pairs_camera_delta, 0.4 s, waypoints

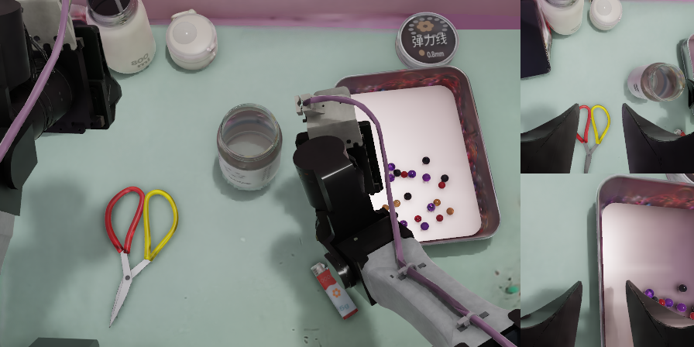R 114 -27 946, 7 -62 78, 96 -16 -22, 41. L -178 -92 749, 22 -47 85, 97 5 -23, 41. Camera 954, 0 -30 -95

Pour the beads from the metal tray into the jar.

R: position x=+1 y=+9 z=+17 rotation rx=-1.0 ry=-0.3 rz=-1.2 grip=-2 | L: position x=+0 y=+0 z=+0 grip=+1
